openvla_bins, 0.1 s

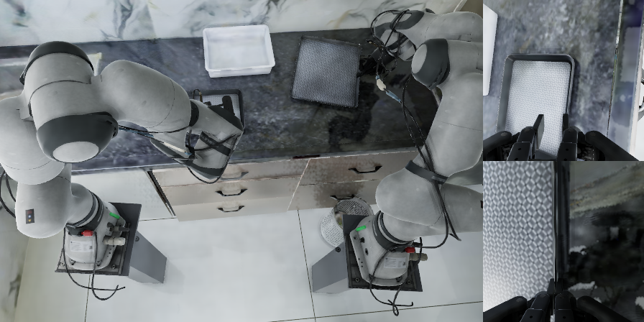R 498 -364 1415, -40 34 85, 90 34 28, 4. L -91 -127 1164, 13 -4 99, 18 98 1, 26. Camera 1125, 1 -43 -90

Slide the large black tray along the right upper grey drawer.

128 125 120 128 127 128 0 128 128 128 128 128 128 75
